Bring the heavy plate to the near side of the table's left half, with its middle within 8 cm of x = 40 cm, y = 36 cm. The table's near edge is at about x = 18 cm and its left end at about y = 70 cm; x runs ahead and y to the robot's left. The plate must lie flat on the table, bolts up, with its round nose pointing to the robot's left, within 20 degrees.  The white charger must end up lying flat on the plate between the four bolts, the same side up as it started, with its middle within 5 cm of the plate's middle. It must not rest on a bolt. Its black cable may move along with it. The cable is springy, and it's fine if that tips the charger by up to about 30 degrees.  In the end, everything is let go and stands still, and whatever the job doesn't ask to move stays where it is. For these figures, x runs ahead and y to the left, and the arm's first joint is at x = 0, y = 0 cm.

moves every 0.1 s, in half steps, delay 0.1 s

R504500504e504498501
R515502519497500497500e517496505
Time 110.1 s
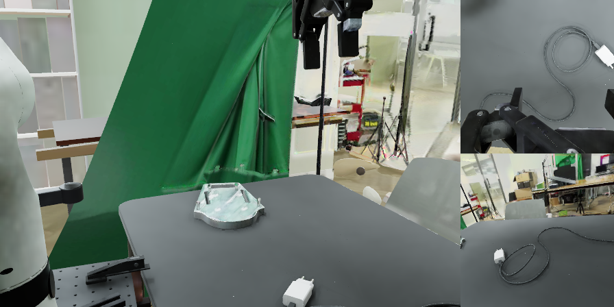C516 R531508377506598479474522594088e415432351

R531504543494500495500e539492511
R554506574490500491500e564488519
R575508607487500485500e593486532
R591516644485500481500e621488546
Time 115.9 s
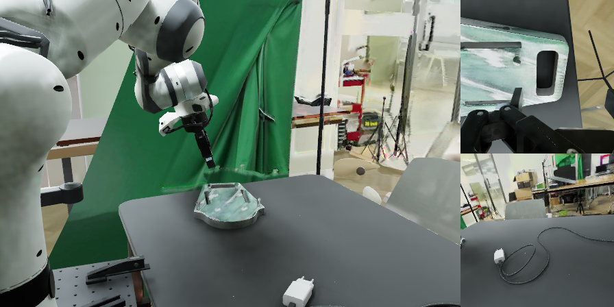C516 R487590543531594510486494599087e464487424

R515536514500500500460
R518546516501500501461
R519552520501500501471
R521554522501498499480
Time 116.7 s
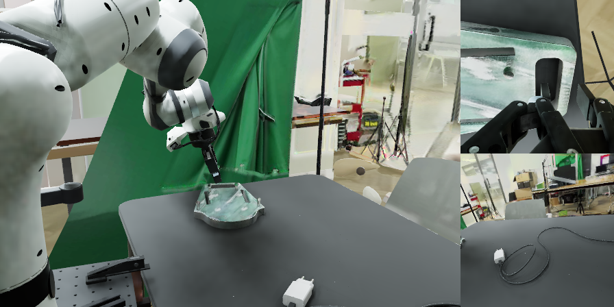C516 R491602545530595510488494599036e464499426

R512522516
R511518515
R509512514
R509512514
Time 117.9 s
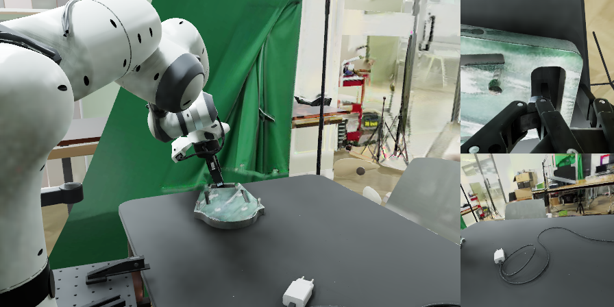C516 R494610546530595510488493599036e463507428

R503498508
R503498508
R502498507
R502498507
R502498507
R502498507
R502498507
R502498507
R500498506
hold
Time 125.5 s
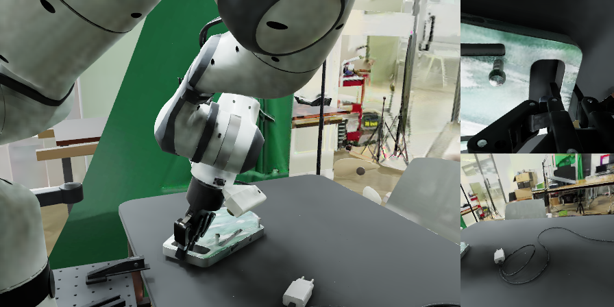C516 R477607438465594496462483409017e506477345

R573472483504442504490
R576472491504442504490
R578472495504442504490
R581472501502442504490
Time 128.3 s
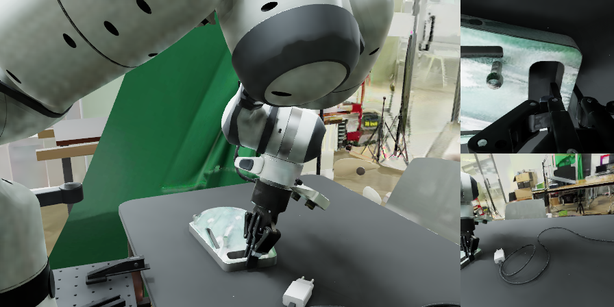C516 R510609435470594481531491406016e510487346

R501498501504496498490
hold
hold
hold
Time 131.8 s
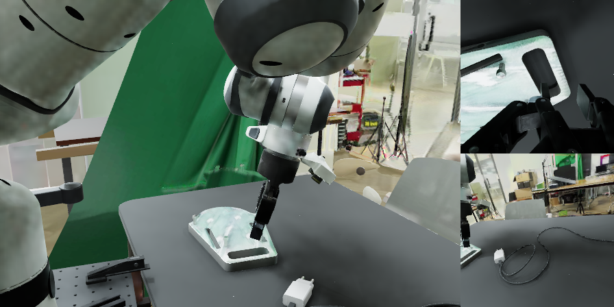C516 R513593438471596493486489402036e505478337

R510464466488558489500
R510466463488558489500
R511470461490558491500
R511472459488558492500
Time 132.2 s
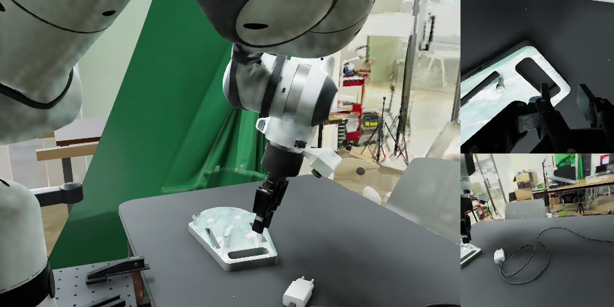C516 R516589435474596498458487410036e502473332

R512476457487558491500
R514478456487558491500
R515482457487558491500
R515484457487558491500
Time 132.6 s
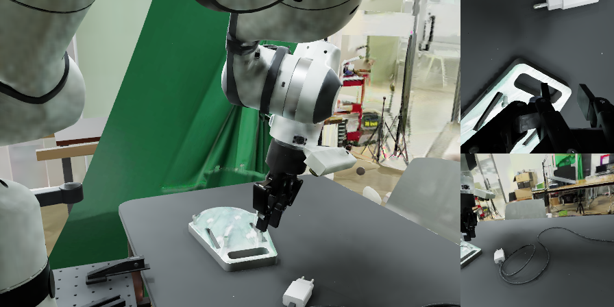C516 R518586430477597502435486426036e497468328

R515484457487558491500
R515486457487558491500
R515486454487558491500
R515486454488558489500
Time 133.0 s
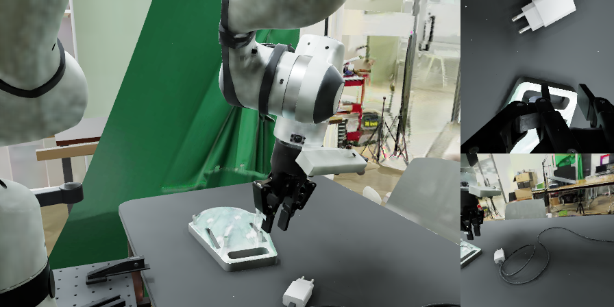C516 R521585425481598505416486447036e493463326

R517488455488558489500
R518490454485560489500
R518492454485560489500
R519494455485560489500
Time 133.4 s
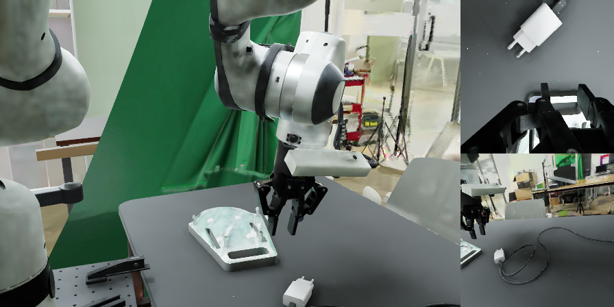C516 R524584420486599507404488473036e488458325

R519498455485558489500
R521504454485558489500
R521510454487560491500
R521516457488560489500
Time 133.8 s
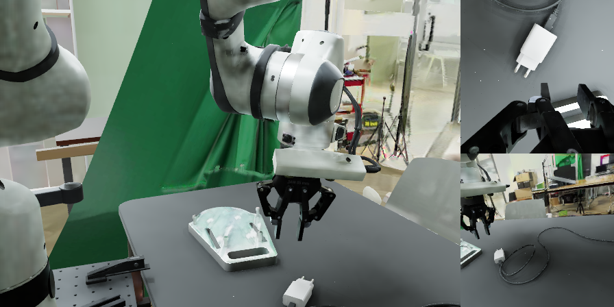C516 R527585416491599506400491501036e484453327

R518520462488560489500
R517522470488554489500
R515518478487542491500
R515514484488536489500
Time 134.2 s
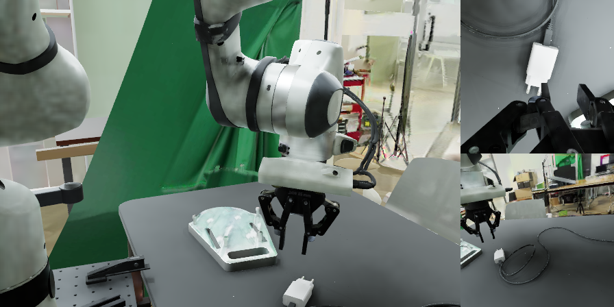C516 R528588411494600506404493528036e482451330

R516512485488532489500
R516508485488526489500
R515508484490518491500
R518508484491512492500
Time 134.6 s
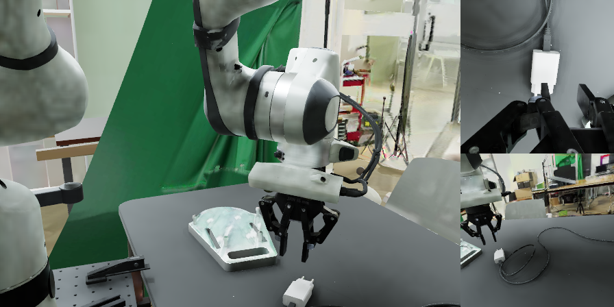C516 R528591411496600504409495542036e482450334

R518510484491508492500
R516506485493506493500
R515502489494506492500
R514498494495504493500
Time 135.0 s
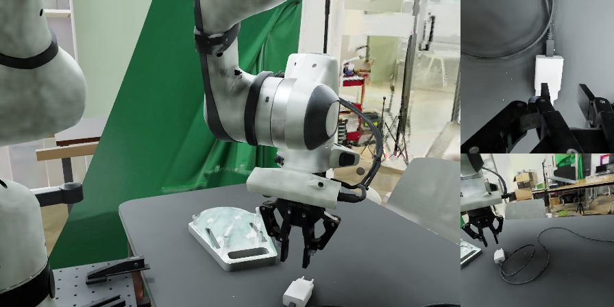C516 R529593409497600502410496544036e483450335

R514496494495504493500
R513496495494504495500
R511496494494504495500
R511496494494504495500
R511496494494502495500
R511496494494502495500
R511496494494502495500
R511496494494502495500
R511496494494502495500
R511496494494502495500
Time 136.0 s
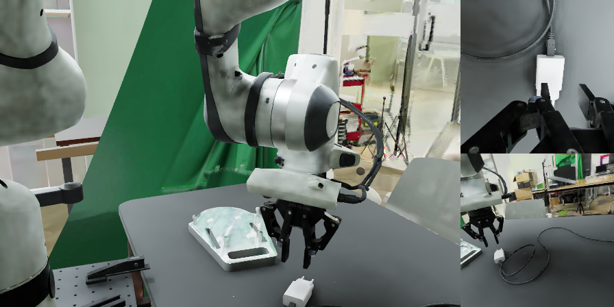C516 R529593409497600503411496545036e483450335

R513496495494502495500
R510496498496502496500
R508496500
R507498498
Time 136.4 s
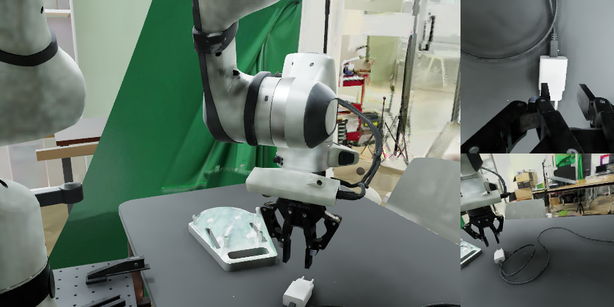C516 R530593409499600500411499545036e482449337

R507498498
R507498498
R506498500
R506498500
R506500500
R506500500
R506500500
R506498500
R506498500
R504498501
R503500500
hold
R504512501500500500530
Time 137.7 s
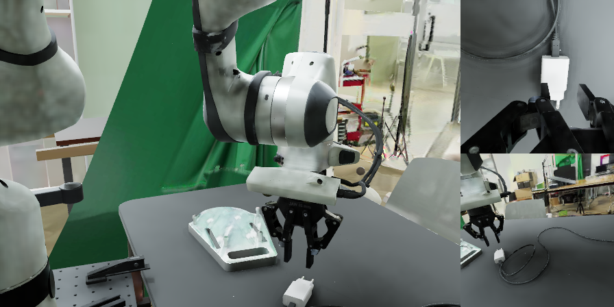C516 R530592408500600500411500546036e482448338

R504524501500500500530
R504542504500500500527
R503554508501500501518
R501562514503502503508
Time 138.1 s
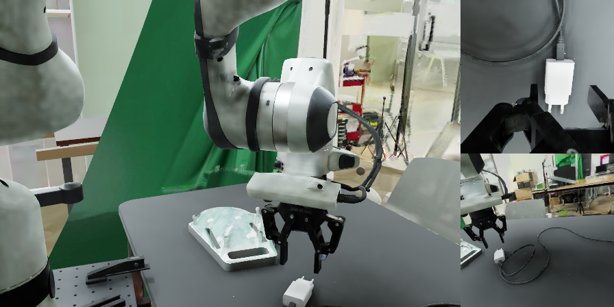C516 R531595407501600498411502546062e483449339

R499562516504502504500
R498554517506502505500
R499548516506502505500
R498544514506502505500
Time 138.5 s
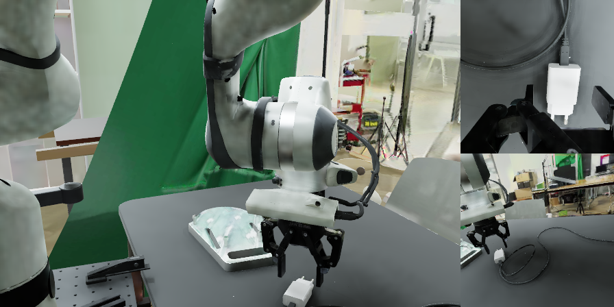C516 R531602407502600498411503546065e488453341

R498540514506500505500
R496534513504500504500
R496532513504500504500
R496532513504502504500
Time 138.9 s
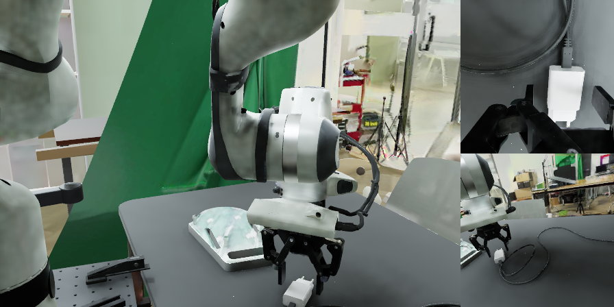C516 R531606408502600498411502546065e491455341

R496530513503502506500
R495528512503502506500
R496528510503500506500
R496524510
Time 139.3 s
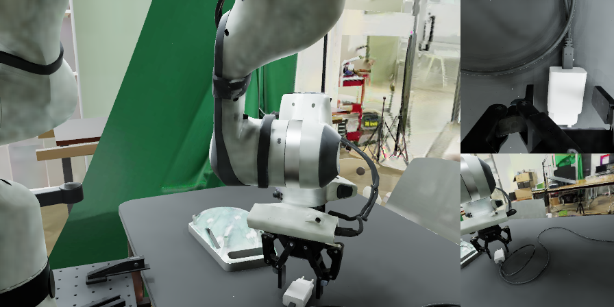C516 R532608408502600499411502546065e492457342

R496520510
R496518510
R495516509
R495516509
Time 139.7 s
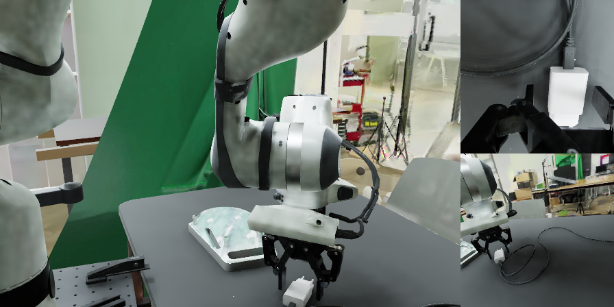C516 R532608408501600499411502546065e493458342

R495516509
R495516509
R495516509
R495516509
R493516507
R496512504
R499508501
hold
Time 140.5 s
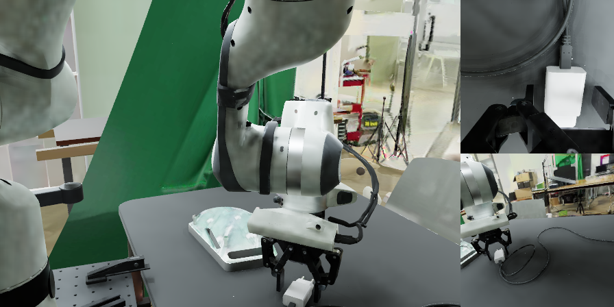C516 R531610409500600500411500546065e494460341

hold
hold
hold
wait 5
R500498497500500500460
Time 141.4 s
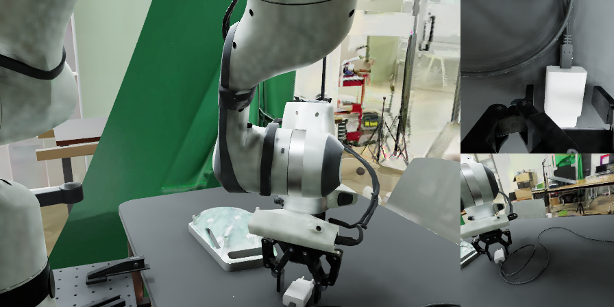C516 R531611409500600500411499546065e495460341

R499498499500500500460
R500498500500500500460
R500498500500500500460
R500498500500500500460
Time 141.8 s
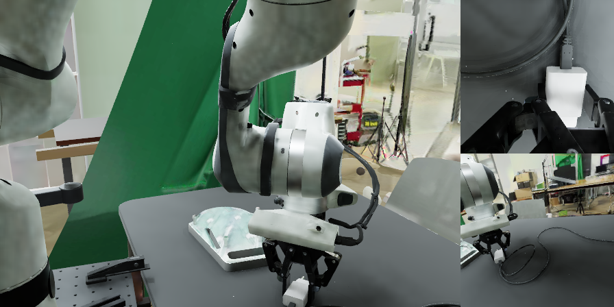C516 R531611409499600500411499546041e495460341

R499498499500500500462
R499498499500500500462
R499498499500500500462
hold
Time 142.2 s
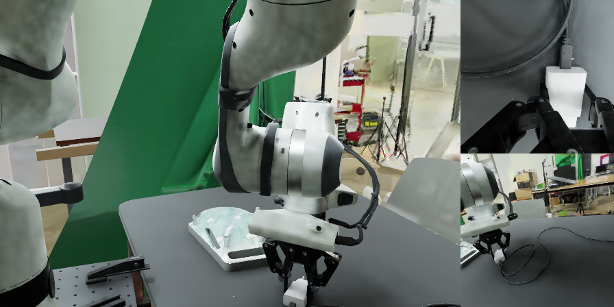C516 R531611409500600500411499546038e495460340

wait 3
R499482499
R499468499
R499436499500494500490
R498410496500488500490
R483394509497476500490
R468388523496466499490
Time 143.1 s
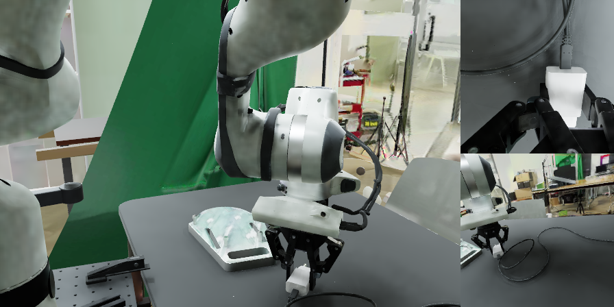C516 R532603412499600502410499543038e492457339

R454416542496462499490
R446446556496462499490
R448472553494466500490
R450486560496468502490
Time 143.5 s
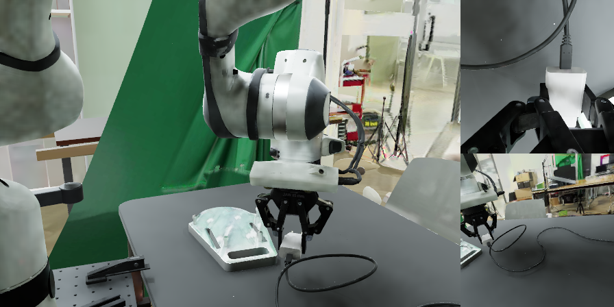C516 R528591420501600501404500526038e486451339

R453492568497466503490
R459494568499470501490
R462496577500468503490
R462496585500466503490
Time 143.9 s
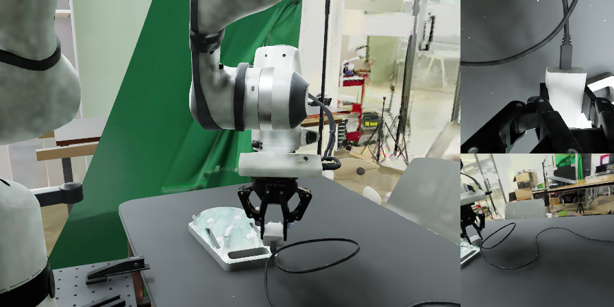C516 R520590429501600499401501511038e487451345

R466498581502468504490
R467500586502468504490
R464500589503466503490
R469502583503468503490
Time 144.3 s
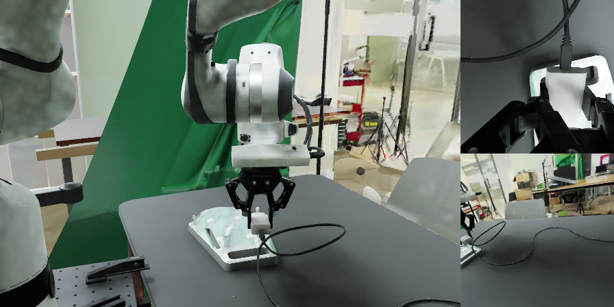C516 R515590440501600499400501495038e489453351

R467502586503468503490
R467504589500466503490
R469504583500468503490
R467518586502466504490
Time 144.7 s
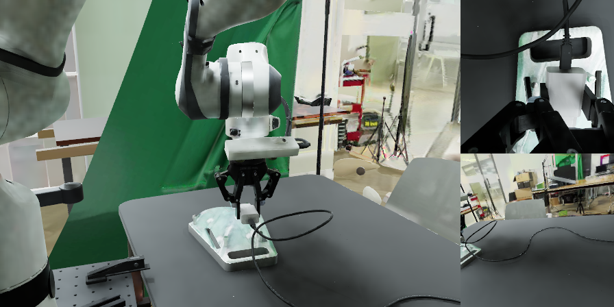C516 R509589452501600499402501480038e492456357

R468530585502466504490
R472536578502468504490
R481550559502474504490
R490554540502480504490
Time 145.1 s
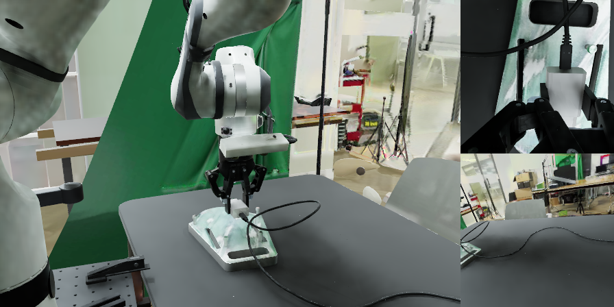C516 R503592462501600500406501465038e495461364

R497554527502484504490
R499550518502490504490
R501542517502494504490
R501536517
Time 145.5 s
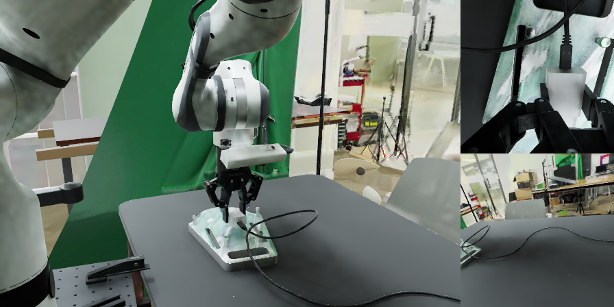C516 R502599465501600499409500459038e499466368

R501526517
R499524516
R499524516
R499522516
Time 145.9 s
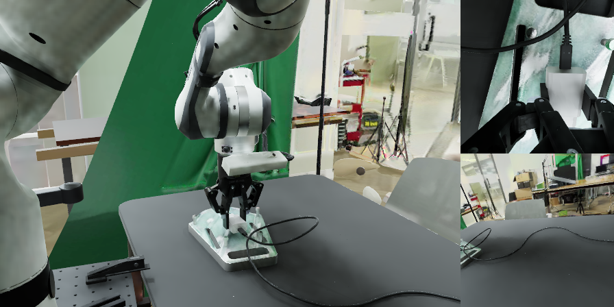C516 R503602465500600498409499459038e500469369

R499520516
R498518517
R496514516
R496512516
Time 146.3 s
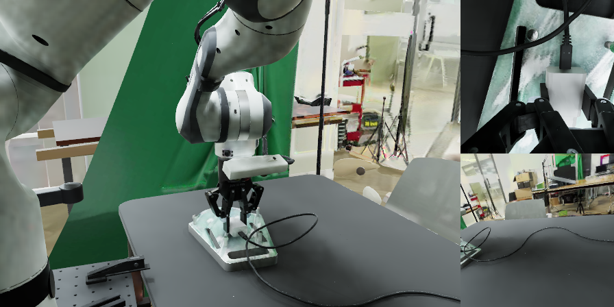C516 R503604465500600498409499458038e501470370

R496508516
R498508517
R498506517
R498506517
R496508516
R496508516
R495508517
R495508517
R496506516
R496506516
R498506517
R498506517506498500540
R496506516506498500540
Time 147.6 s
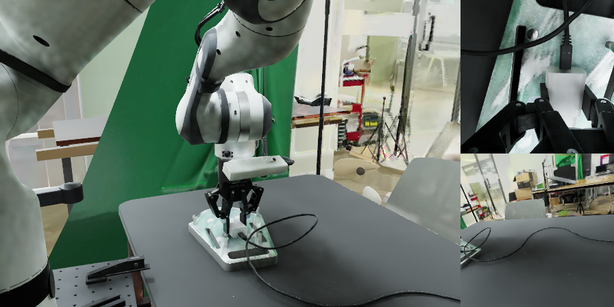C516 R503605465500600498409499458038e501471370

R496506516504500501540
R496504516506500503540
R498488514506500503533
R496472513506500503524
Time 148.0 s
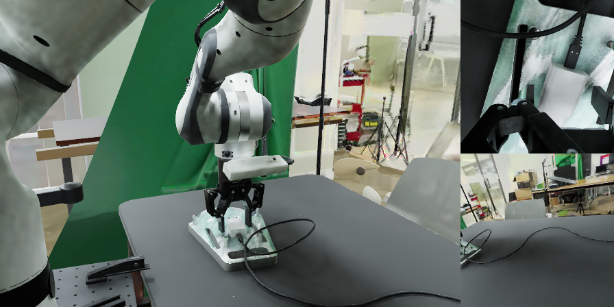C516 R503605465501600498410500457069e501470370

R495428512504500501514
R495388509503500503505
R497354497
R497338486
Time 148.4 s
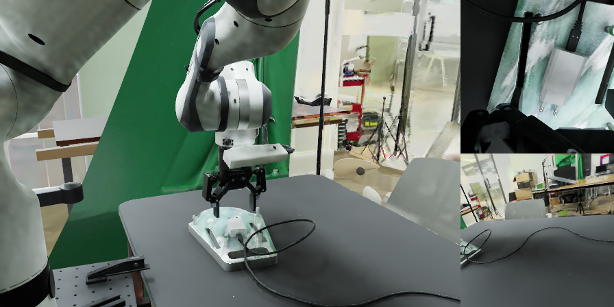C516 R503596469499600501409500458088e500468368

R495382476
R490434472
R488480472
R485500478
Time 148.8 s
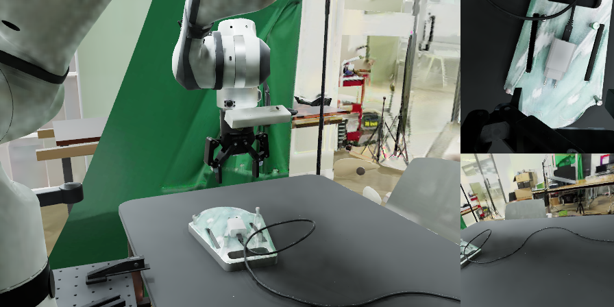C516 R504578469501600501409501458088e494459362

R487502482
R491500486
R492498488
R492498488
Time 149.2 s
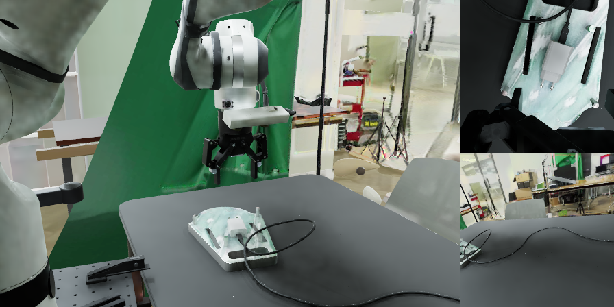C516 R503578468501600500409501458088e494459362

R492498488
R492498488
R492498488
R495498490
R498496493
R500496497
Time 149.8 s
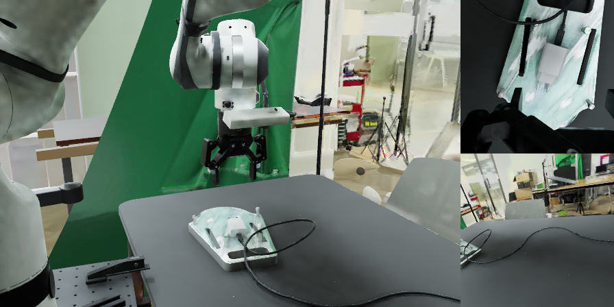C516 R503579467499600499409499458088e494458362

hold
hold
hold
hold
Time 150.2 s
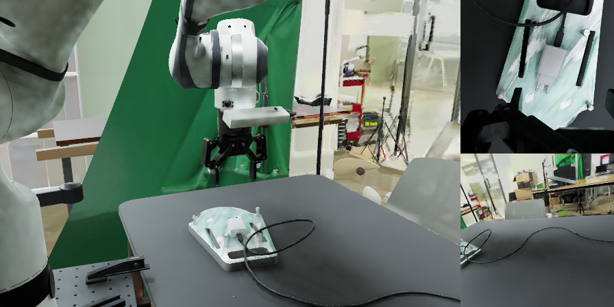C516 R503578466500600499410499457088e493457362

hold
hold
hold
hold
